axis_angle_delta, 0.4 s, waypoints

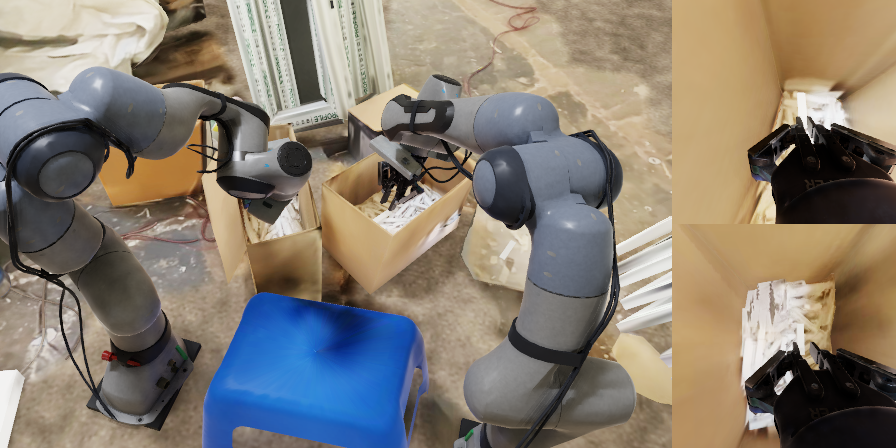R 506 -29 125, -29 24 -92, 54 84 5, 27. L 380 252 166, 34 40 -85, 65 -75 -9, 14. Camera -432 -172 1184, 61 18 -77, 28 -96 0

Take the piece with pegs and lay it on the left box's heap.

right position: 0.0 0.0 0.1; gripper: 2.7
left position: 0.0 0.0 0.1; rotation: 0.91 0.41 0.08 0.7; gripper: 0.0
